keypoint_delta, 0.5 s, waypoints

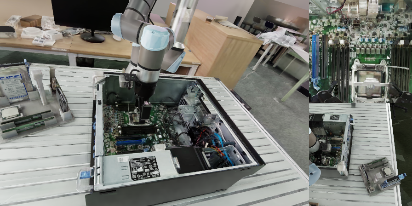R 44 446 446, 2 100 -4, -24 5 97, 87. Camera 506, 15 63 76, 97 -23 0

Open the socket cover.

R516478503499500502501501493
